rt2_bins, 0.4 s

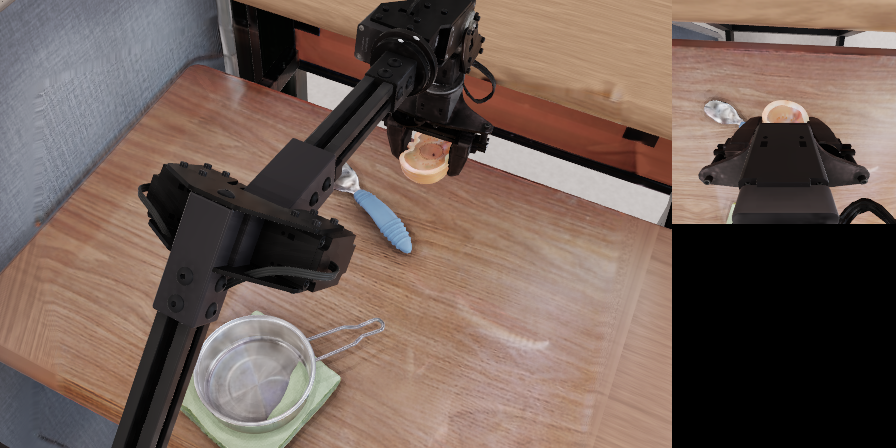R 482 -14 76, 6 0 -100, 6 -100 0, 45. Camera 18 -152 607, 53 27 -81, 45 -89 0

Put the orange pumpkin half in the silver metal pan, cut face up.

0 84 134 131 128 128 151 255
